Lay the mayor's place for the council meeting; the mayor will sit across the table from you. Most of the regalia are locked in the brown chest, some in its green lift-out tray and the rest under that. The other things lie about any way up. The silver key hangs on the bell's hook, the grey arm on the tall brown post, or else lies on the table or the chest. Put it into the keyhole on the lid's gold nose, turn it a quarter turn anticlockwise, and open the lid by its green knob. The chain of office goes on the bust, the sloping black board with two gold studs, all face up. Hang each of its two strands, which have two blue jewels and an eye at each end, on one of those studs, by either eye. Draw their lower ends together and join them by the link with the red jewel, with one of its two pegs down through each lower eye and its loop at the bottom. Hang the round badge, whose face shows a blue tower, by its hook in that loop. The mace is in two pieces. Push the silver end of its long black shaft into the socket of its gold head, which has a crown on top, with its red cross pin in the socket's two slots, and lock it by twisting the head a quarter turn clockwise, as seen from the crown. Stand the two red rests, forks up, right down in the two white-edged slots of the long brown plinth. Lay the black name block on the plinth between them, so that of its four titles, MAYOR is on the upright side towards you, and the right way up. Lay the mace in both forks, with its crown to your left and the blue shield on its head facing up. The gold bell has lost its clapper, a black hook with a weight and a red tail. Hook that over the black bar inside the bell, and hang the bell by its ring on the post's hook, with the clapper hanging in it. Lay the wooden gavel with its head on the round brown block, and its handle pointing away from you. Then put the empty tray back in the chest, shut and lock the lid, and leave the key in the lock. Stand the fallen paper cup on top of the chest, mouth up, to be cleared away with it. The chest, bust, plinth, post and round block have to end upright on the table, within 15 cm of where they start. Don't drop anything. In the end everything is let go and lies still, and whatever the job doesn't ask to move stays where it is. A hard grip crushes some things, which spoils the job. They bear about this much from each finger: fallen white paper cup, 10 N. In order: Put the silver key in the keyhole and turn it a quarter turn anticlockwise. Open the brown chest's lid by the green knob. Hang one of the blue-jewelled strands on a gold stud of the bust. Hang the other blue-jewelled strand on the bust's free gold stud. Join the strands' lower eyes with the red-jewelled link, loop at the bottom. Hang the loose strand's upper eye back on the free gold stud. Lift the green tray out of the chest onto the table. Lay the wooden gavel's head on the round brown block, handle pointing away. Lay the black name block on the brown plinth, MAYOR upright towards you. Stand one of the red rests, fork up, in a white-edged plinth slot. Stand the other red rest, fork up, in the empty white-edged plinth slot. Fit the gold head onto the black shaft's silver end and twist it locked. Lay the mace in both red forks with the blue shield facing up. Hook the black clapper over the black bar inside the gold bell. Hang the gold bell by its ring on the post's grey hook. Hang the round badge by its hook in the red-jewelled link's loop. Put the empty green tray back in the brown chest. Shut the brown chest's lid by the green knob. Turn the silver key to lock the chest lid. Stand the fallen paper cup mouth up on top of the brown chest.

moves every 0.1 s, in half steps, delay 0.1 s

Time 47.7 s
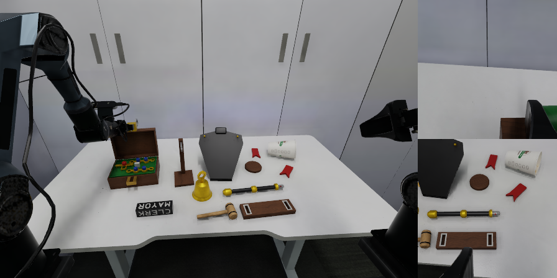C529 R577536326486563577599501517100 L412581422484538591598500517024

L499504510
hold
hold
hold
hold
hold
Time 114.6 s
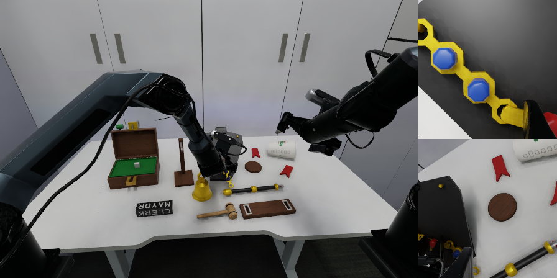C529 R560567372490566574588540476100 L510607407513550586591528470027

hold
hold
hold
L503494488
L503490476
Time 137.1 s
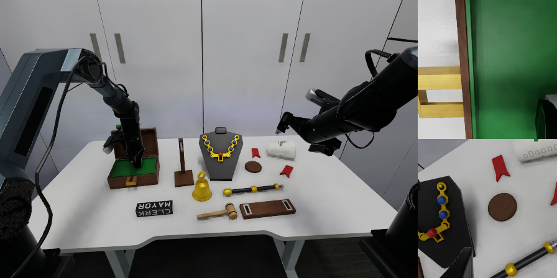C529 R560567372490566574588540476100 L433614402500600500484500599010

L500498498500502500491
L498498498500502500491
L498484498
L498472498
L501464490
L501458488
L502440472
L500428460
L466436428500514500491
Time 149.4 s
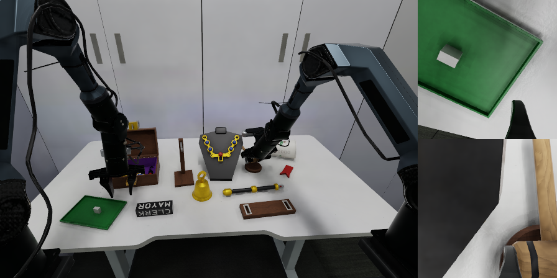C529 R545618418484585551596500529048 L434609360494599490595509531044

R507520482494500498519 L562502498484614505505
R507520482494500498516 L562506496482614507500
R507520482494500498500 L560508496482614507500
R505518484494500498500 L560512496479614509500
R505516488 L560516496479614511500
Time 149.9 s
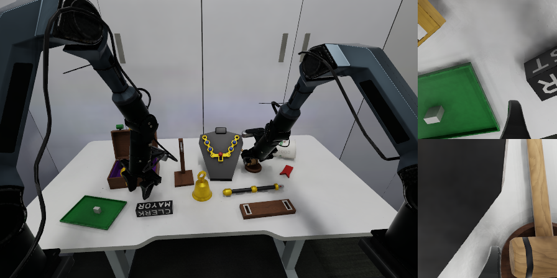C529 R545619417485585550596500529066 L448608360481598489583510445048

R505502486 L560522494479614513500
R505488484 L560526494479614513500
R510460473 L542538495483590511500
R514430471 L524548495485568509500
R550410475498510500500 L508538498492538508500
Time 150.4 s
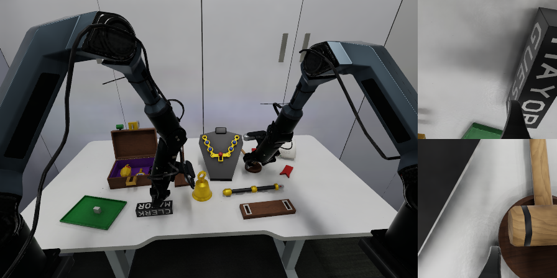C529 R547618412486587547596500529066 L459613358468595495523503403048

R585404479494518500500 L506522502496520502500
R612408473490526499500 L508510504500510500500
R621412461488528499500 L508508504
R616416445488528499500 L508508504
R610418434486526499500 L506508502
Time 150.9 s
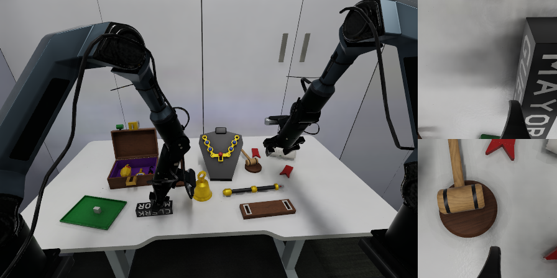C529 R566600405493589544599500515066 L459616358465594496512500401048

R605424422486528499500 L506506502
R599426414486528499500 L504504500
R592432401486530499500
R587436393484530501500
R575442382484530501500
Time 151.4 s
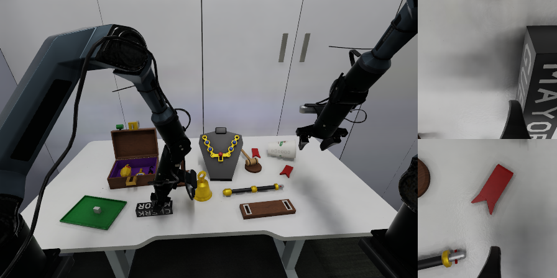C529 R588585389502593536600500494066 L459617358466594497511500401048

R568446374484530503500
R554454365484530503500
R546460361484532503500
R526474405490520503500
R509486452494510502500
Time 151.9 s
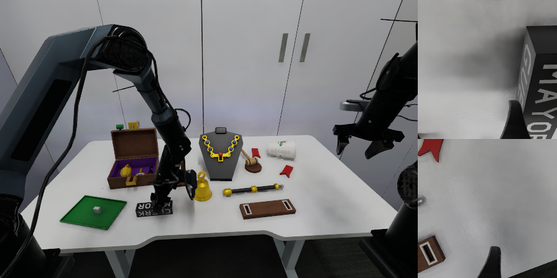C529 R601575363508596526596500472066 L459617358466594497511500401048

R501492486
R498494496
R498496496
R498496496
R498496498
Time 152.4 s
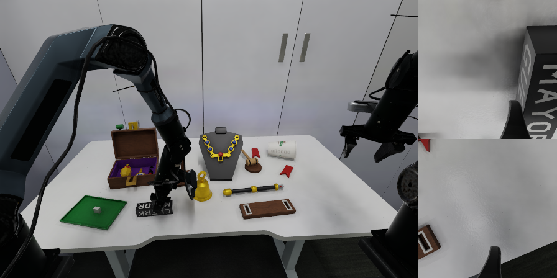C529 R602574359508597524595500469066 L459617358466594497510500401048

hold
hold
hold
hold
R492502508500510508500 L490512501
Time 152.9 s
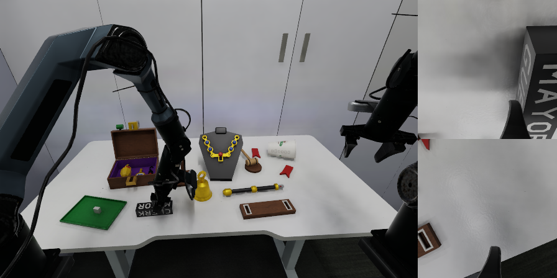C529 R601573359508597524595500469066 L459617358466594497510500401048

R481502513499520514500 L482526501500498500500
R454506527492548532495 L478536501
R427512540487570549495 L476542499
R407512547478586559492 L482528497
R395512548472590560495 L486514497
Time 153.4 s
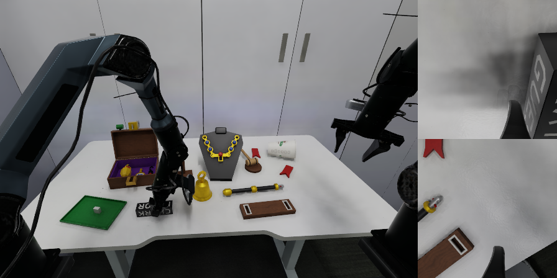C529 R594574363497598519582513445060 L457623359466594497509500400048

R385508549466592560493 L492504496500496500460
R379506549460590560495 L492502496500496500460
R373500546454588559495 L492502496500496500466
R369494546448584559500 L492500496500496500471
R363488542442580559500 L494500496500496500471
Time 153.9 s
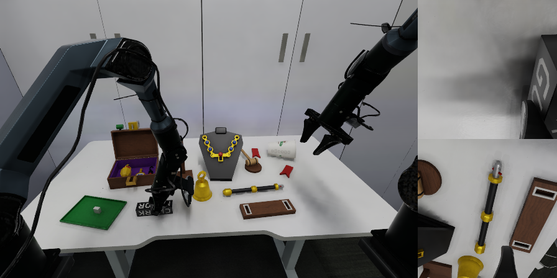C529 R571575374466594507526517405051 L457624359466594497509501400030

R359484542437578556500 L494500496500496500471
R357478540431574556500 L496490498
R355474537425570556500 L498482498
R402482524448546539500 L502456498
R449490511471524520500 L506430502
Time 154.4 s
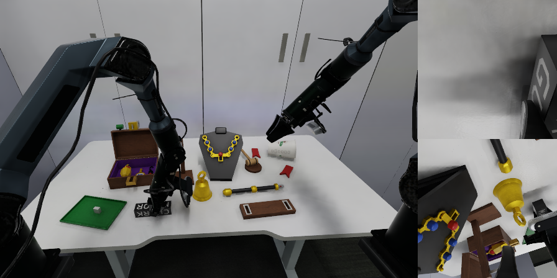C529 R544571382435576496476474406050 L456623358466594497511500401030

R482496505489508509500 L551412511513476481490
R492500504494504506500 L593406514522456465490
R494502502496502504500 L625410518529438452490
R494502502496502504500 L643414525532430442490
R496502502 L648422531528424436490
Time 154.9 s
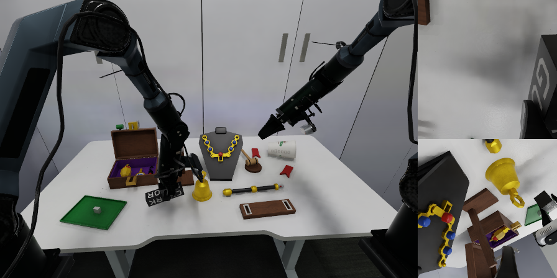C529 R540570383431572495472467410050 L466609360480598501531508405030

L652424535526420431490
L652428543522416427490
L653428551521414423490
L647426557517414419490
L642420563515414417490
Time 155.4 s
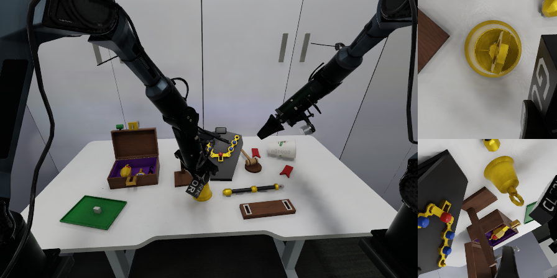C529 R539570383430571494472465411050 L497598366521596520582494444030

L615428555512432429490
L587438545509450442490
L572448540507454448490
L570452542505452444490
L575442549506442430490
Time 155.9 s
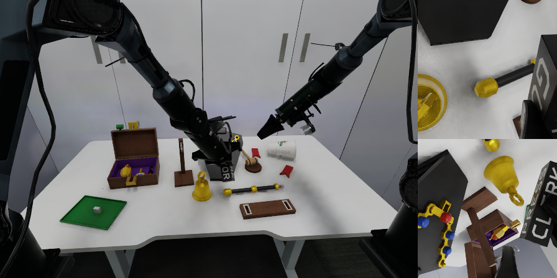C529 R539571383430571494472465411050 L515590374544580541590459483030

L579432555505432416490
L571422556504430406490
L559416556502430402490
L540430542504454430490
L526448528506476460490
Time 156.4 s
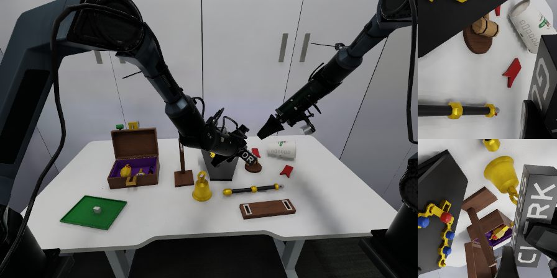C529 R539571383430571494472465411050 L526583382555556562560422517030

L517464517507492482490
L515472511506498492490
L515472509506500494490
L515472509508500494490
L512476507506500496490
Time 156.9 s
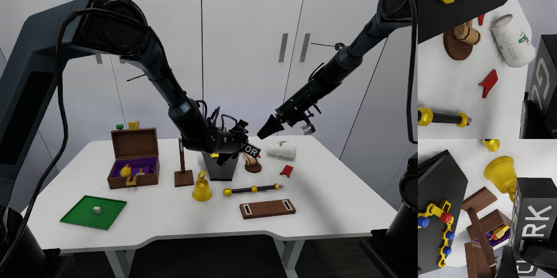C529 R539571383430571494472465411050 L528579385555547569545414523030

L508482502
L504488502
L502492502
L500492502
L500494500
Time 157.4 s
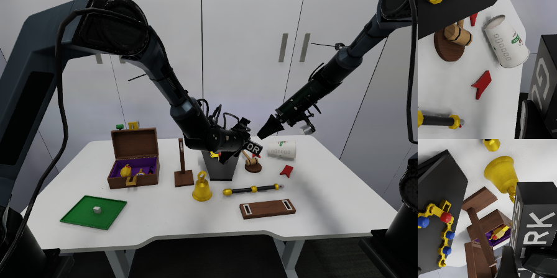C529 R539571383430571494472465411050 L530577386556546570545413521030

L500494500
L500496500
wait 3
R488516497
R474532494498500500500
R468538494
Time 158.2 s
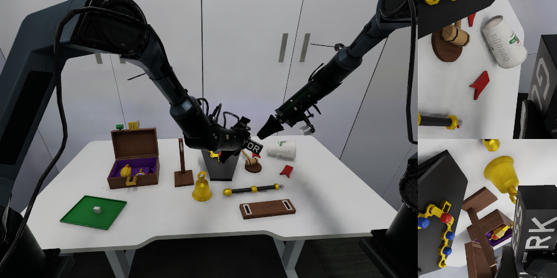C529 R539571383429571494471464411050 L530576386556545570544413521030

R468540494
R472536494
R474534494
R482524495
R492514496
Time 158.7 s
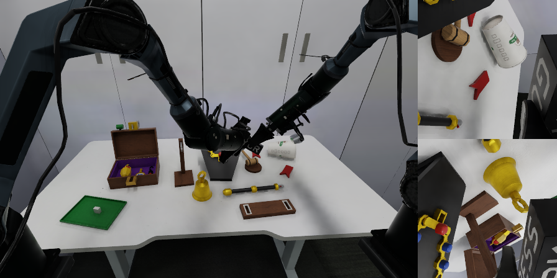C529 R533578383429570494471463412050 L530576386556545570544413521030

R498508496500498498460
R498506496500498498460
R498506496500498498465
R500506498502498498471
R502506498502500498471
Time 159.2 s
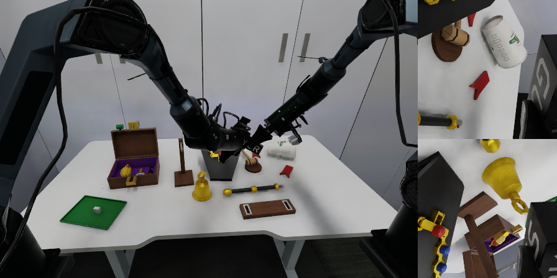C529 R532578383429570493472463412030 L530576386556545570544413521030

R502506498500500498471
R502506498
R502504500
R502504500
R502504500
R502504500
R502504500
hold
L500500502500500500521
L500500502500500500521
L500500502500500500516
R494490496 L500504500
R494488496 L500506500
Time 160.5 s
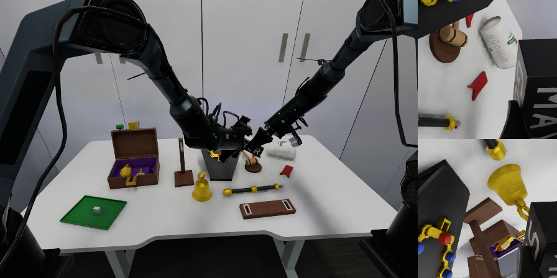C529 R533581383431572494470464412030 L530576386556544570544412520049

R494488496 L500504500
R496488498 L500504500
R496490498 L485494481
R496492500 L470484464
R498494502 L459478449
R500496504 L457474443
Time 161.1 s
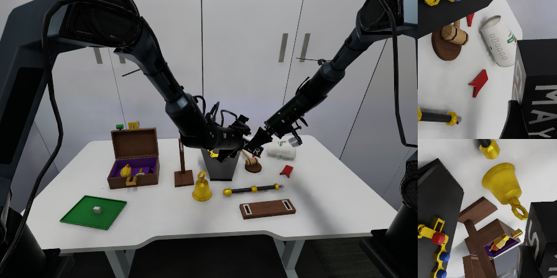C529 R532580382430571492471462412030 L528574384556545570544413520049

R504510500508498496490 L452480473500498504500
R510526493512494493490 L444488505500496508500
R528566474525480479490 L408492537501494520500
R543598458536470470490 L375496553498492532500
R560612443540460462490 L351500551496492540500
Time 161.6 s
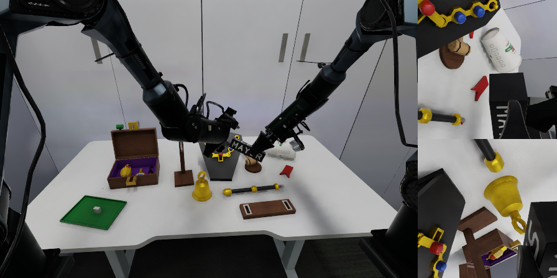C529 R534583380433574493475468409030 L518568381554545572546413520049

R570614434539454456490 L343504543493494542500
R579606425533448454490 L340508528491496544500
R585598417529444454490 L341512516489498543500
R566590442518460467490 L340514500487498543500
R542584466509476479490 L336516490485498541500
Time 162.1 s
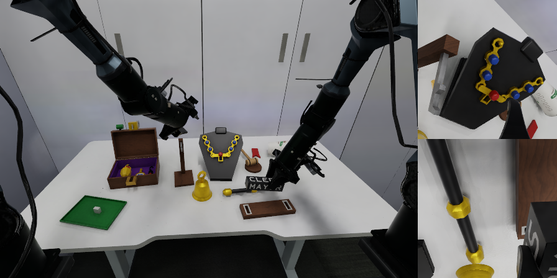C529 R548605363459591495506497400030 L483565393533559574567430526049

R521574489505490488490 L337520476482498541500
R512568495502496494490 L340522464480498541500
R510546497 L343522450476500541500
R508528500 L345522439474500538500
R508514502 L350524423470500534500
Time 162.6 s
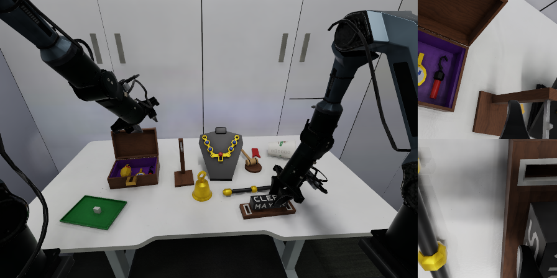C529 R550616360464593495513499401030 L449565389514572568582453533049

R510512501 L355526413468500534500
R510512499 L364530398464500530500
R510512499 L372532388460500528500
R508508500 L385536375457502523500
R504506500 L394538365453502521500
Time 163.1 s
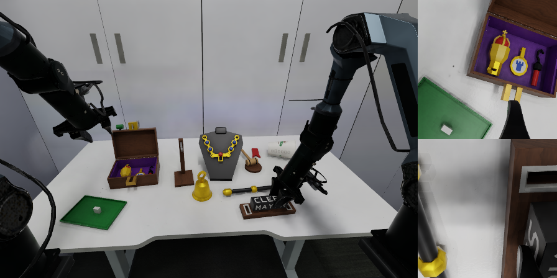C529 R551618360465594495513500401030 L419567373496585552588479542049

L409542354447502515500
L419546347443502509500
L453536389460502504500
L482524435476502499500
L500514470488502497500
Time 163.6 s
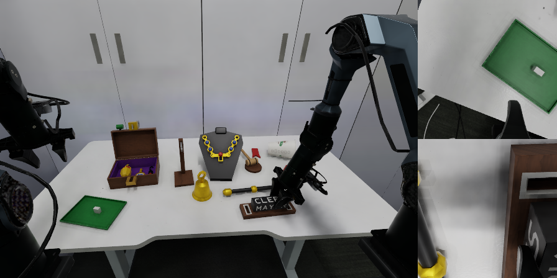C529 R551618360466594495513499401030 L402572349487596526590500544049

L503510480492500498500
L505510484494498498500
L505510484494498498500
L505508486
L503506490
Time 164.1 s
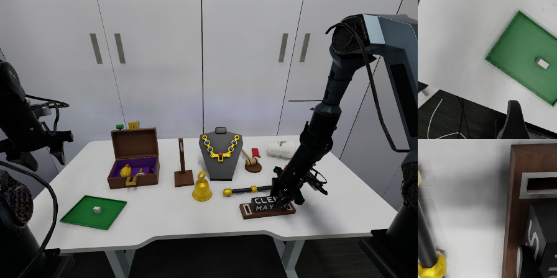C529 R551618360466594495513499401030 L402573347488596524590500543049

L502504494
hold
hold
hold
hold
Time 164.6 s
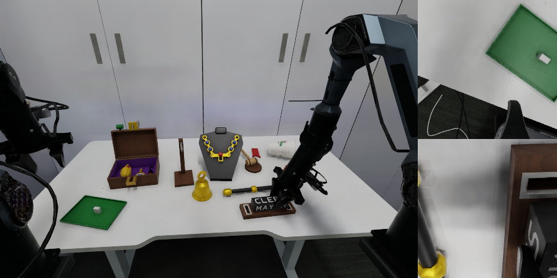C529 R551618360466594495513499401030 L402574346488597523590501544049

hold
R500504502500502502490
R498510504500502504490
R498508504
R498504502
R498504502498500502521
R498502502500500502521
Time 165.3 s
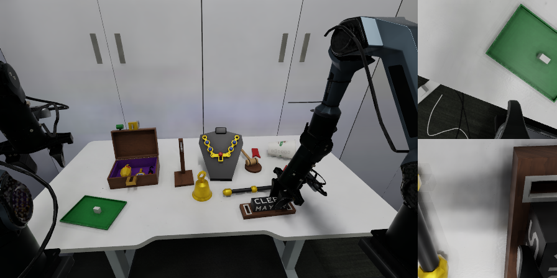C529 R551619361465594495512500401031 L402574346488597523590501544049

R498502502498500502517
hold
hold
hold
hold
